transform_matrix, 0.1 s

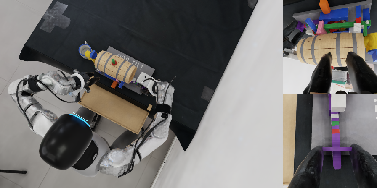R 335 -63 35, -2 57 -82, 100 2 -1, 34. L 242 120 161, 61 -27 -75, 25 96 -15, 21. Camera 101 -177 1220, 16 9 -98, 49 -87 0
right matrix: -0.017 1.000 -0.020 0.335 0.824 0.025 0.566 -0.063 0.566 -0.007 -0.824 0.035; gripper: 0.034
left matrix: -0.755 0.247 0.607 0.242 0.095 0.958 -0.271 0.120 -0.649 -0.147 -0.747 0.161; gripper: 0.021

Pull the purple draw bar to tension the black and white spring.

right matrix: -0.017 1.000 -0.015 0.343 0.839 0.022 0.544 -0.083 0.544 -0.003 -0.839 0.041; gripper: 0.000
left matrix: -0.755 0.247 0.608 0.242 0.097 0.958 -0.270 0.119 -0.649 -0.145 -0.747 0.161
